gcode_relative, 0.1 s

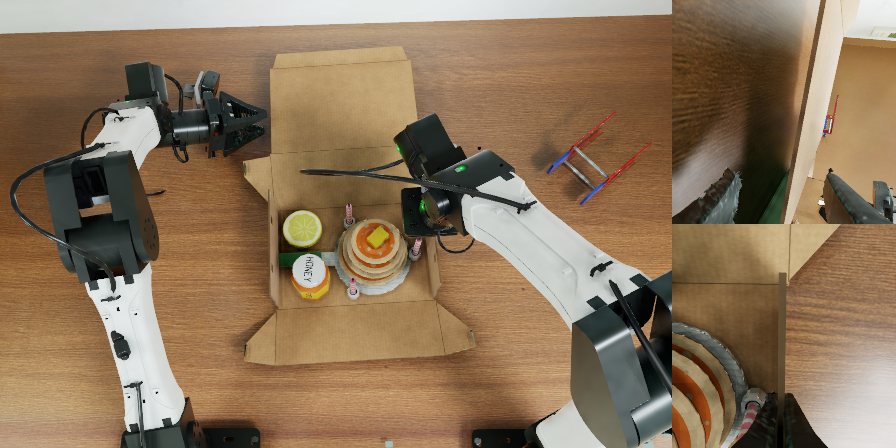R 332 -105 85, 26 0 -97, 5 -100 1, 2. L 521 173 55, 26 -92 -30, 11 -27 95, 44. Camera 17 12 867, 36 3 -93, 0 -100 -3

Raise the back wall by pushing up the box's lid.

T1 G91 G1 X0.0 Y0.0 Z0.0 A0.0 B0.0 C0.0 S0.0
T2 G91 G1 X0.1 Y-1.8 Z0.4 A0.2 B0.0 C0.1 S43.6
